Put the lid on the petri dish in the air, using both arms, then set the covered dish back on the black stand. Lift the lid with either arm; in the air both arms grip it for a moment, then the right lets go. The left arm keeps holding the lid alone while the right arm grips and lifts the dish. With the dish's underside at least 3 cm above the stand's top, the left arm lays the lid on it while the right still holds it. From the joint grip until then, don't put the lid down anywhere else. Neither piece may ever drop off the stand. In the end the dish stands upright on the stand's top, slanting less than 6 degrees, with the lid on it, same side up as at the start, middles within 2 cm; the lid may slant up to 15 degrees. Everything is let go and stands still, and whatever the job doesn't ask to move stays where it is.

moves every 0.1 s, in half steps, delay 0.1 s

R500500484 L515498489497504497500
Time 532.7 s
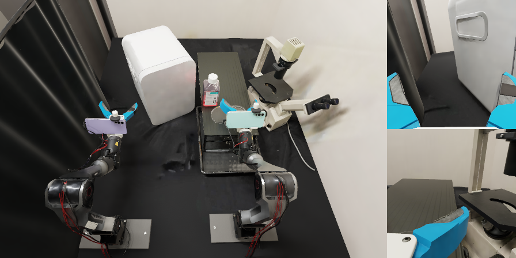C558 R557683409505503600600502495141 L417684404494503600599516506142

R501500467 L526494478494506498500
R501498439497496497500 L557490462488514495492
R502490419495490496500 L585482454485522493492
R501490408493486496500 L617480449479530491489
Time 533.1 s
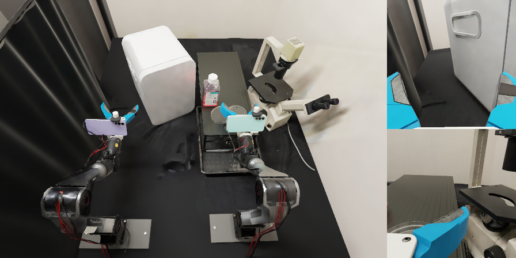C558 R557684403504505600600501496141 L421684400497508600599515502136

R499496403488482495500 L637484447476534491493
R497506412488484498500 L649484452475536492490
R496514424488488498500 L652480460477536494493
R495524434490490500500 L652476467478534495500
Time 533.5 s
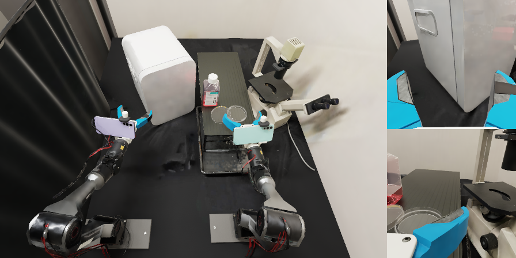C558 R557683386494510599600499506141 L446682391519523595598507479121

R501528439493494499500 L652478470478534495500
R501530449494494501500 L654480474480532496500
R497524456497494500500 L651482477480530496500
R495508472 L653490484478528495500
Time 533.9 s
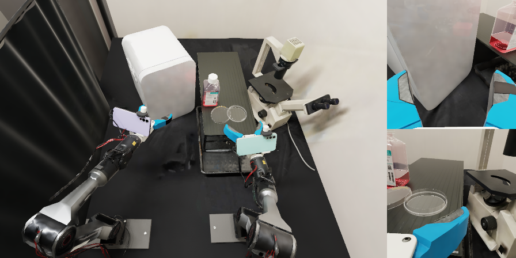C558 R558689377492515598600500508141 L471679388537534587592502460121

R493500484 L654498487478526495500
R494494492 L654500493480524496500
R498492496 L653500497481522498500
R500490497 L652504504483522499500
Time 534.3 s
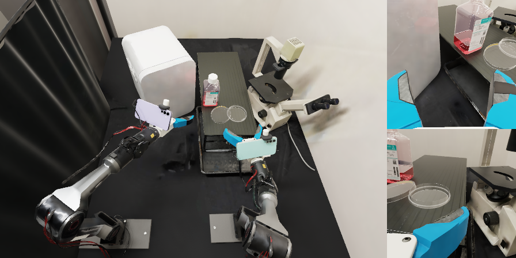C558 R558690375491516598600500510141 L497680387549543576585494448121

R498490499 L650506507486522499500
R498490499 L640508512486520499500
R498492499 L631510515488518498500
R498492499 L608508514491514498500
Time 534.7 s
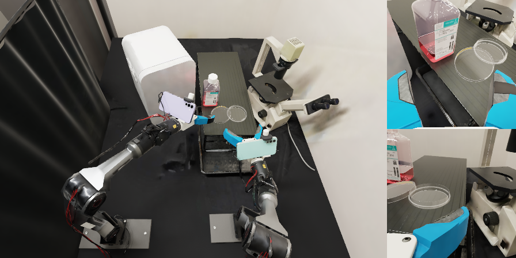C558 R557689375490515598600499510141 L519683390557549566579490440121

R500494500 L591508513494512498500
L566502508495508496500
L550498505498506496500
L531492500
